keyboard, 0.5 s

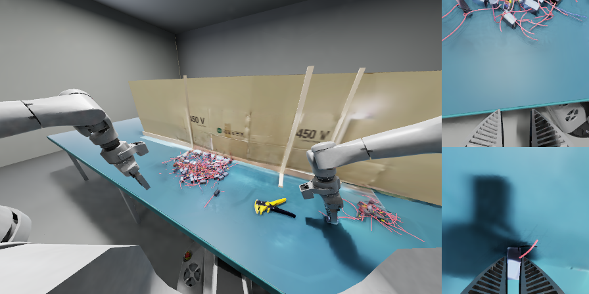R 507 550 360, 39 91 -12, 28 0 96, 16. L -371 431 453, 12 98 18, 81 0 -58, 37. Base. Camera 573, 0 45 89, 100 0 0

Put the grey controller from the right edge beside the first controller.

R> a2 r7 s3 x16
